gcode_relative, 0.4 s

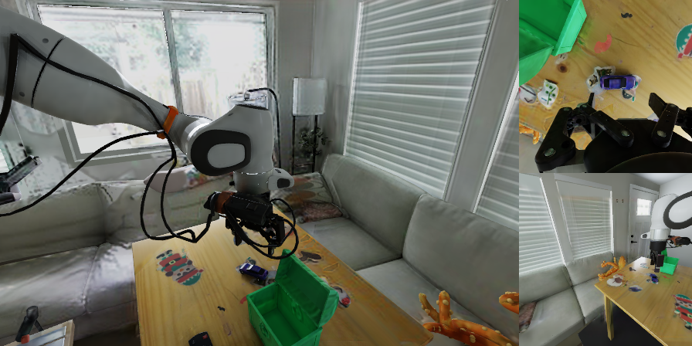R 559 -23 71, -2 0 -100, -52 86 1, 88. Camera 315 -482 480, 46 81 -37, 86 -50 -2

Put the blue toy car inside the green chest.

G91 G1 X-0.4 Y0.2 Z-0.3 A0.0 B0.0 C0.0 S88.4
